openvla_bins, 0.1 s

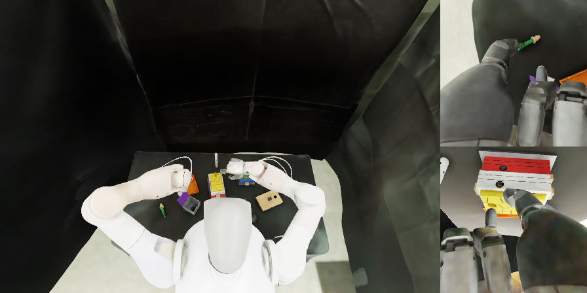R 42 167 1356, -29 37 88, 78 63 -1, 23, tips -44 -80 198, -41 -110 196, -22 -78 97, -3 -80 91, 16 -85 80. L -260 226 1182, -77 29 57, 59 -5 81, 44, tips -48 71 197, -46 125 198, -25 78 97, -3 80 93, 15 86 83. Camera 1352, -1 -56 -83

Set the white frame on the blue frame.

116 133 129 148 129 94 70 128 128 128 128 128 128 128 128 128 128 128 128 128 128 128 128 128 128 128 128 128 120 128 128 128 128 128 128 128 128 128 128 128 128 128 128 128
